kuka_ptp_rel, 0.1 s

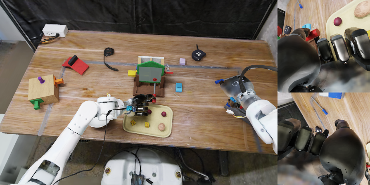R joints -100 -64 35 -148 -57 -8 45, 437 -324 238, 28 -22 -93, -96 -14 -26, 28, tips 4 -138 243, 4 -175 243, 13 -139 144, 30 -147 140, 45 -146 122. L joints 50 26 23 -110 -91 54 47, 493 -37 90, 32 -94 -8, 0 9 -100, 13, tips -35 148 234, -38 171 236, -17 145 149, 0 151 138, 18 158 128. Camera 38 19 900, 52 2 -86, 4 -100 0

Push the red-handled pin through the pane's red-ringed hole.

R: GRIP(30.0)
L: PTP_REL {A1 -0.42, A2 -0.15, A3 0.24, A4 0.67, A5 0.39, A6 -0.09, A7 -0.43}
L: GRIP(0.0)
